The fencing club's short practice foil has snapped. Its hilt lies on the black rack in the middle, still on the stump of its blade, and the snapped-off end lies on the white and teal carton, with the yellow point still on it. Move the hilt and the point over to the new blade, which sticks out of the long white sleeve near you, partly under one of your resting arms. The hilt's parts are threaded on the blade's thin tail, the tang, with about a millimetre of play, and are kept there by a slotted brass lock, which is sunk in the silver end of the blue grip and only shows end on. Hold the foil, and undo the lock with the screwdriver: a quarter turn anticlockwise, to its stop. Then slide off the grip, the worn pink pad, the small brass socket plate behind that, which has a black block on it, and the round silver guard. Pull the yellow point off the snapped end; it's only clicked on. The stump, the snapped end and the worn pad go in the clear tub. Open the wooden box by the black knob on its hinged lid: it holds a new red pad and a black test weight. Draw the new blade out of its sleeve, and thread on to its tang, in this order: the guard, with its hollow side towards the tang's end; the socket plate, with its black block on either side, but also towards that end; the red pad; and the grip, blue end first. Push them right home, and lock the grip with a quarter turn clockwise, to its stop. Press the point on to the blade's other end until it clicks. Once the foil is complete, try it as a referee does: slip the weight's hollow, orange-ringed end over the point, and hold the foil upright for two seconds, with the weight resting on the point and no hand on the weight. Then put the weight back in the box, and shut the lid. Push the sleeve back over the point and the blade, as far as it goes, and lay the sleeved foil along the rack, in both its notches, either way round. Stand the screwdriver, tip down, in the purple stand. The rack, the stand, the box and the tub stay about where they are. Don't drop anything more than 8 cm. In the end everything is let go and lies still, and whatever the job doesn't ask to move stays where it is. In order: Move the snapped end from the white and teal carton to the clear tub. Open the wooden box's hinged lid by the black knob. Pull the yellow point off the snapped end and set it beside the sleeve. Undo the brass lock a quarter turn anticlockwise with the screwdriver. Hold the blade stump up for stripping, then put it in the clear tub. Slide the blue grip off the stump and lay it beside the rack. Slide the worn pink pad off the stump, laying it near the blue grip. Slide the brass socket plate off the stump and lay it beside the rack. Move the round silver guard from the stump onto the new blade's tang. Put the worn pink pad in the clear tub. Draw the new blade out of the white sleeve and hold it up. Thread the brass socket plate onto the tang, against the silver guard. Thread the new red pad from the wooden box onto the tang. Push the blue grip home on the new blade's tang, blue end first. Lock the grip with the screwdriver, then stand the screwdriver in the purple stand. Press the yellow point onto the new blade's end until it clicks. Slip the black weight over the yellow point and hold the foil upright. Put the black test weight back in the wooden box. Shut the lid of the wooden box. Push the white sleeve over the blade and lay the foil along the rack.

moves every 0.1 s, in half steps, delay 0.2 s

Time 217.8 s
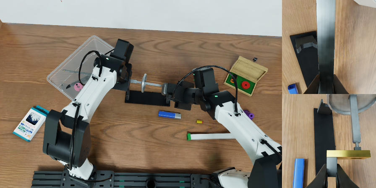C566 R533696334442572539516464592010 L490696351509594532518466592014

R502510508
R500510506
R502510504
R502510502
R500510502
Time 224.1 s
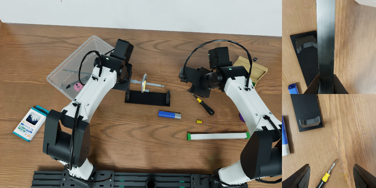C566 R558698344470590531530478593049 L490696351509594532518467592014

R573520518491506482500
R573520518493506482500
R579520518491506482500
R593524523489508481500
R573522516491506482500
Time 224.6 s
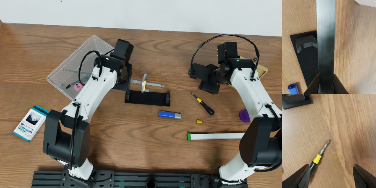C566 R571702348480594526534481592049 L490696351509594532518467592014

R573522514491506482500
R579520514489506481500
R593524519487508481500
R577522512489506483500
R577522510489506483500
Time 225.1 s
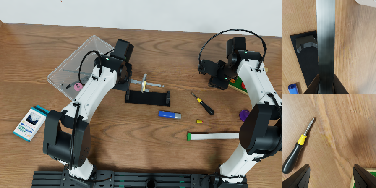C566 R585705353491597521538484591049 L490696351509594532518467592014

R581520514487508481500
R595524519485510481500
R577522510489506483500
R579524508487506483500
R583520510487506483500
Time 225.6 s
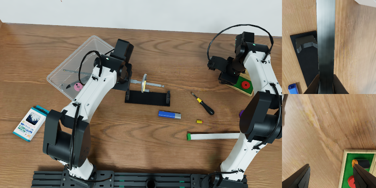C566 R599709358502599514543486589049 L490696351509594532518467592014

R593526517485508481500
R578524506487508483500
R578526504487508483500
R582524506485508483500
R591528512485508481500
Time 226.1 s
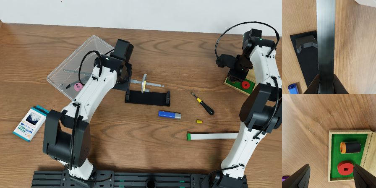C566 R612712362511599507548488587049 L490696351509594532518467592014

R576528502485506485500
R566532493485504487500
R556532491488502491500
R552532491490502493500
R547534486488502493500
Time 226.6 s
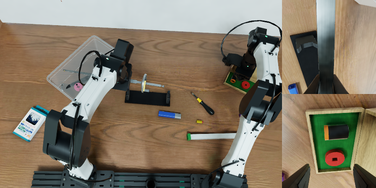C566 R624716365519598500552490585049 L490696351509594532518467592014

R539528484490500495500
R531526484490498497500
R525524487492496498500
R521526487492496498500
R519528485492496498500
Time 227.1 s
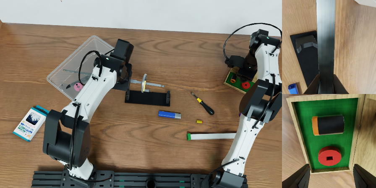C566 R629721365522598497553491584049 L490696351509594532518467592014

R519530485492496498500
R519534483490496498500
R517534477488498501500
R517532477488498501500
R515526479490498500500
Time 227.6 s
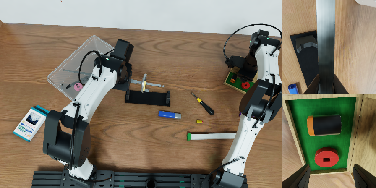C566 R630722365522597497552490585049 L490696351509594532518467592014

R515522481490498500500
R513522481490498500500
R515522481492498498500
R513514485494498498500
R507508486
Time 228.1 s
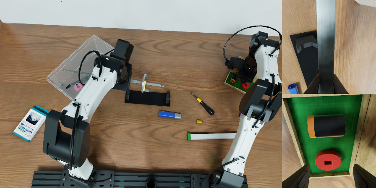C566 R630724364522597495552492585049 L490696351509594532518467592014

R502504492
R498504494
R498504496
R498504496
hold
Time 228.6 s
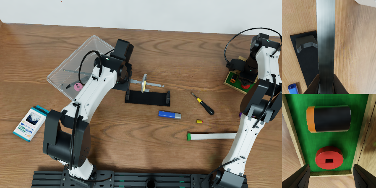C566 R632725363523597494551494586049 L490696351509594532518467592014

hold
R500496502
R500496502
R500496502
R500496502
R500496502
R498496502
R508492504504500500500
R516488503508500498500
R524498499506500498500
R524502491
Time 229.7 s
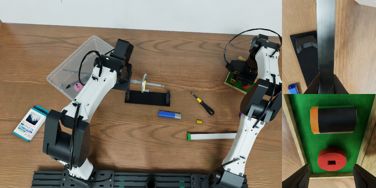C566 R632727363522597493551494586049 L490696351509594532518467592014

R520492497
R512486499
R506478504506498498500
R504478504506498498500
R502476504
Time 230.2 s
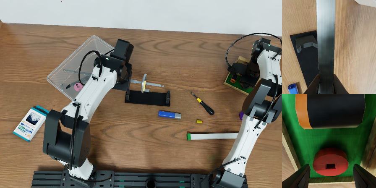C566 R635730361522597493551495586049 L490696351509594532518467592014

R504470508506500498500
R504468508508500498500
R506468510508500498500
R504472508506500498500
R502492504
